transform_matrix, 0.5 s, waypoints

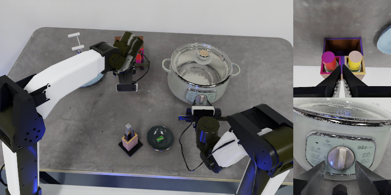R 372 -220 82, 98 -5 -19, -4 -99 10, 41. L 463 61 163, 63 1 -78, -4 100 -2, 0. Camera -78 -30 726, 58 2 -81, 5 -100 1
right matrix: 0.191 -0.036 0.981 0.372 0.095 -0.994 -0.055 -0.220 0.977 0.103 -0.186 0.082; gripper: 0.041
left matrix: -0.779 -0.041 0.626 0.463 -0.045 0.999 0.010 0.061 -0.625 -0.020 -0.780 0.163; gripper: 0.000

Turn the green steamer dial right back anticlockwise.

right matrix: 0.180 -0.041 0.983 0.372 0.075 -0.996 -0.055 -0.219 0.981 0.084 -0.176 0.085; gripper: 0.042
left matrix: -0.782 -0.037 0.623 0.463 -0.045 0.999 0.002 0.060 -0.622 -0.026 -0.783 0.164
